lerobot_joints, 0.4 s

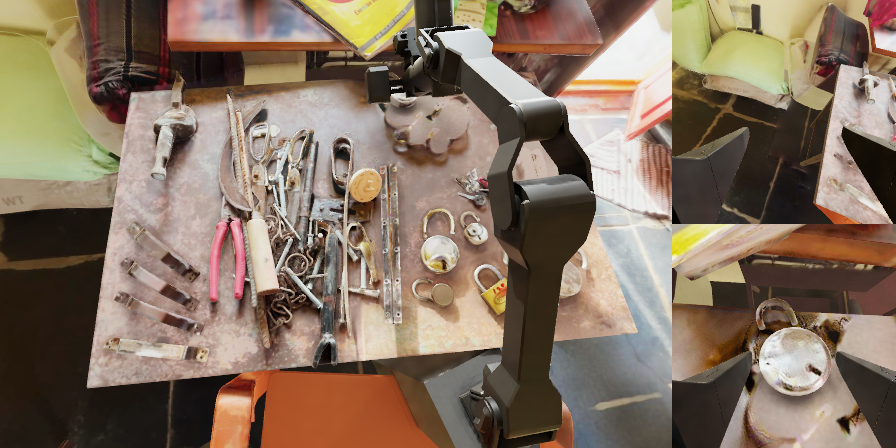R joints -15 141 117 -34 0 1, 579 -471 19, 51 -14 -85, -28 -96 -1, 77. L joints 0 71 75 -43 0 0, 360 314 277, 77 1 -64, 1 -100 0, 86. Camera 188 -131 564, 30 -15 -94, -41 -91 1
{"right_j1.pos": -15.5, "right_j2.pos": 141.4, "right_j3.pos": 117.4, "right_j4.pos": -34.1, "right_j5.pos": 0.1, "right_j6.pos": 0.6, "right_grip.pos": 90, "left_j1.pos": 0.4, "left_j2.pos": 71.0, "left_j3.pos": 74.8, "left_j4.pos": -43.4, "left_j5.pos": 0.0, "left_j6.pos": -0.1, "left_grip.pos": 100}

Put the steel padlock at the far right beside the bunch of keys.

{"right_j1.pos": -15.6, "right_j2.pos": 142.2, "right_j3.pos": 116.8, "right_j4.pos": -33.1, "right_j5.pos": -0.1, "right_j6.pos": 0.3, "right_grip.pos": 27, "left_j1.pos": 0.4, "left_j2.pos": 71.0, "left_j3.pos": 74.8, "left_j4.pos": -43.4, "left_j5.pos": 0.0, "left_j6.pos": -0.1, "left_grip.pos": 100}
